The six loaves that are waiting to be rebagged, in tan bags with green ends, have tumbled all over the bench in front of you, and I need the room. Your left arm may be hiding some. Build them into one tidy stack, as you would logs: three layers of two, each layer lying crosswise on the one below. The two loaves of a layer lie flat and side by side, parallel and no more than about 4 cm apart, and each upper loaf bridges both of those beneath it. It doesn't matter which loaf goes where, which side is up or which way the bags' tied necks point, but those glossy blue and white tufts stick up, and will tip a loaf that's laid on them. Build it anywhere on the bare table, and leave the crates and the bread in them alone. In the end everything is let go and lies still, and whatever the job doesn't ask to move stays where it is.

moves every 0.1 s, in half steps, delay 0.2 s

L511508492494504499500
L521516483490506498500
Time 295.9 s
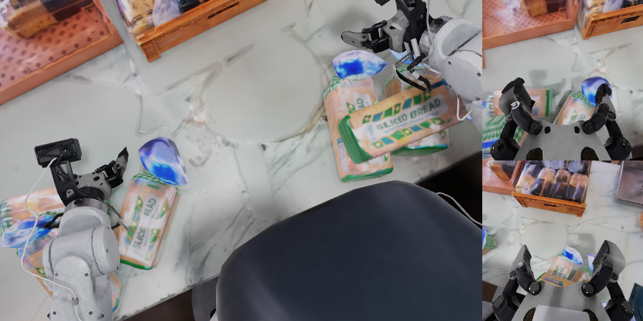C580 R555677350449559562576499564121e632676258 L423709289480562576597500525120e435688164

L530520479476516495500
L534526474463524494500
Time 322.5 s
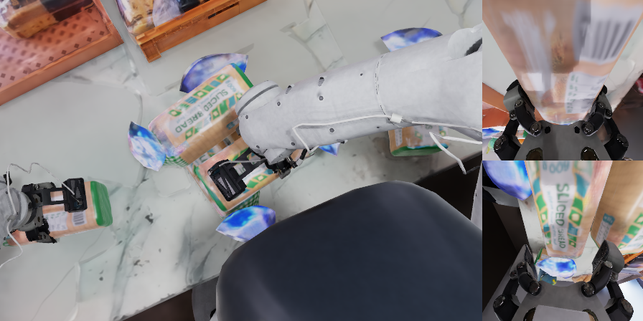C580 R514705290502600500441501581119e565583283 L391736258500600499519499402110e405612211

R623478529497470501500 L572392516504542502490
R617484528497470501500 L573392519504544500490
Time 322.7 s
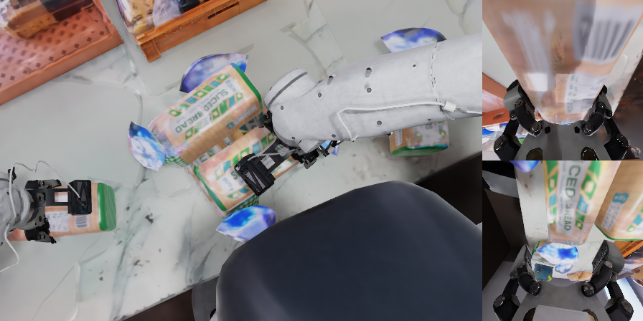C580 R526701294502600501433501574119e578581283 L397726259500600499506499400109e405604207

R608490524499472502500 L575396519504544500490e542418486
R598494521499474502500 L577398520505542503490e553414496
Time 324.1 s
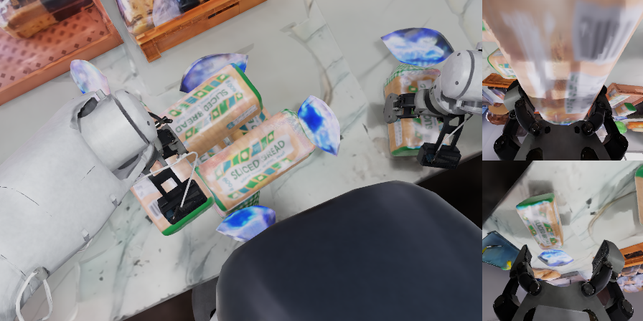C580 R593715311500600502400500508119e628592270 L461681281500600503418502442109e441571219

R564562505498492499500 L560492537e560500528
R546546501 L545492527e556494517
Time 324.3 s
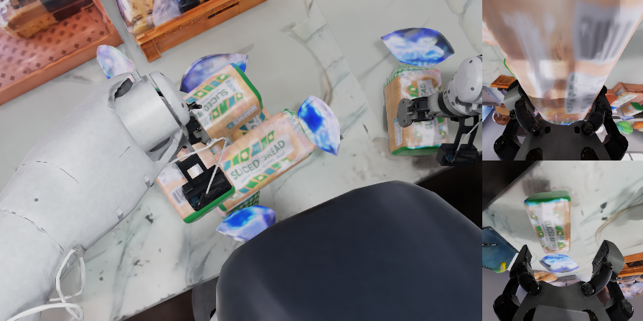C580 R603723312500600501400500499119e628595273 L470681286501600503417502444109e447572224

R520524500 L517492517
R507508499 L503492512
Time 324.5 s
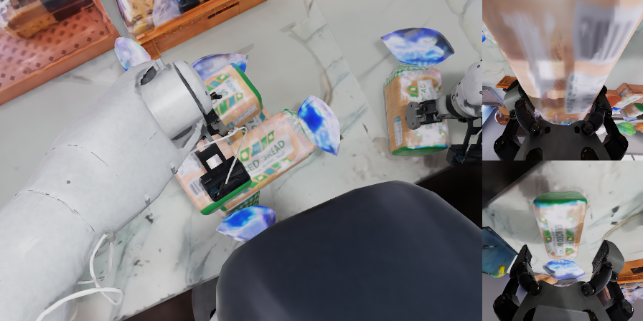C580 R609729313501600501400501497119e629599274 L476681289501600503417503444109e452573227

L499492506
L500494504
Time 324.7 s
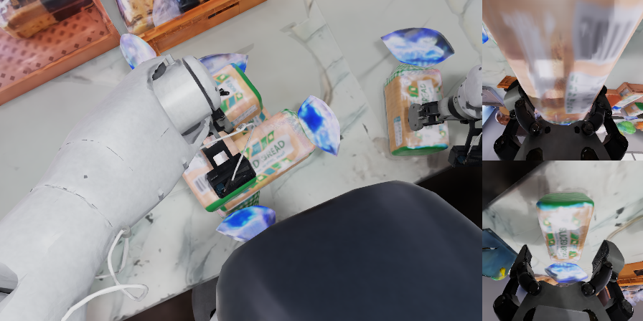C580 R611731312501600501400501497119e630600275 L477681290501600503417502444109e455572227

L500494504
L500494504
L500494504
L501496503
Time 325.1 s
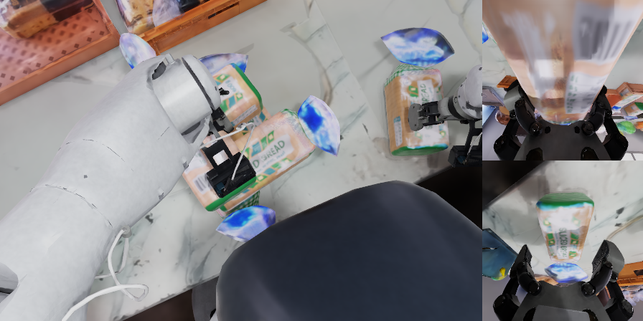C580 R611731312501600501400501497119e630600275 L478681290501600503417502444109e455572227

hold
hold
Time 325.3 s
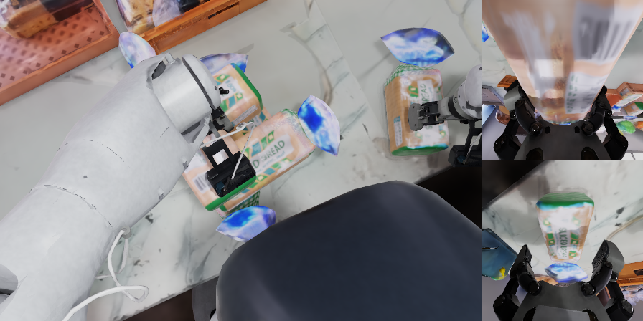C580 R611731312501600501400501497119e630600275 L477680291501600504417503444109e455572227

hold
R498508510 L500510500
R497516521 L500520500
R496528531 L502534496
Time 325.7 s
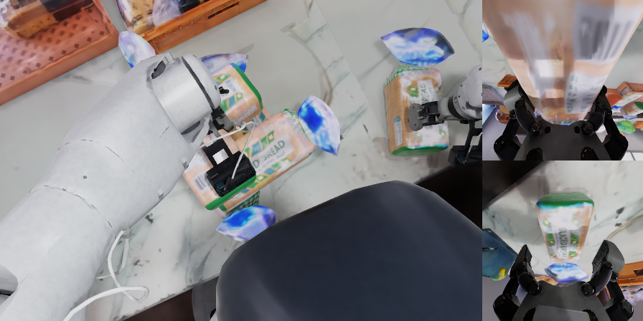C580 R610731313501600501400501497119e630601275 L477680291500600504417503444109e455572227

R496534538 L502544496e518512519
R496544538 L500550496e520514523
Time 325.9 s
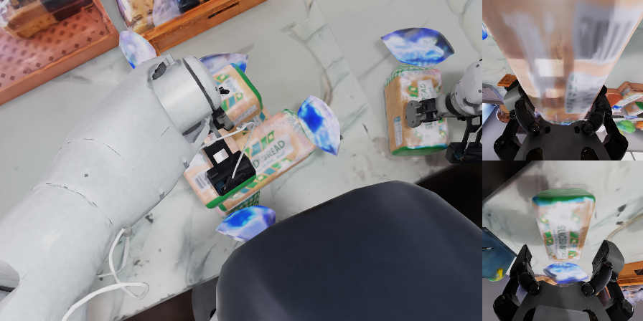C580 R610733316501600501400501497119e631604276 L478682291500600505417503444109e455573228

R498552537 L497552496
R501552522 L498546495
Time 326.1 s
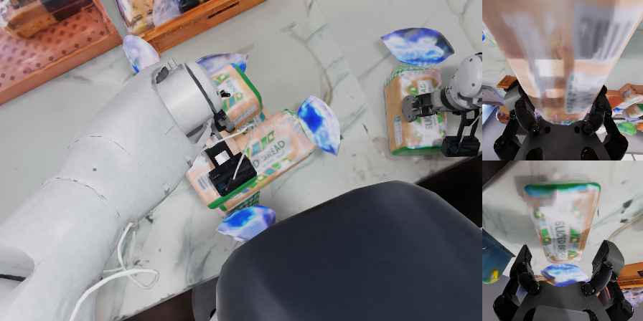C580 R609737320501600501400501497119e631609279 L478686292501600505417503444109e456574230

R502546510 L501540494
R502534501 L500528496
